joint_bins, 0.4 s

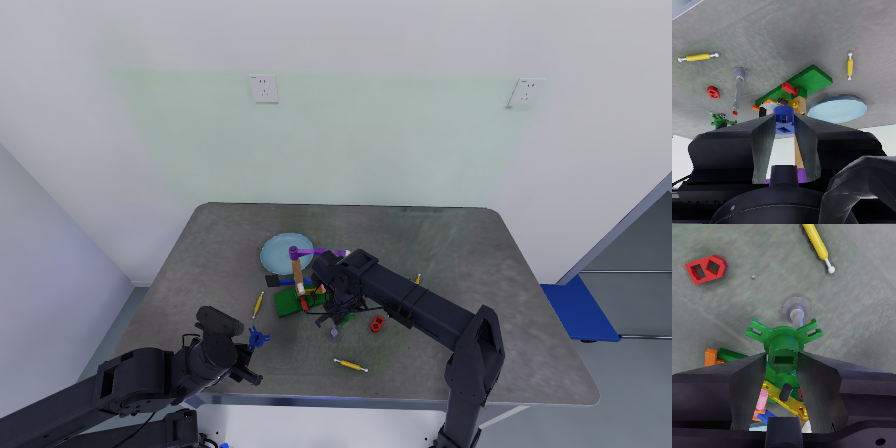R joints 45 107 92 -69 7 6, 275 -50 157, 14 7 -99, -64 77 -4, 22. L joints -65 43 52 -64 -25 -30, 153 161 219, 57 -29 -77, 44 90 -1, 14. Camera -75 -39 849, 70 1 -71, 2 -100 0

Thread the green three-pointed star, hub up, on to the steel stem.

130 135 132 132 127 141 0 128 128 128 128 128 128 0
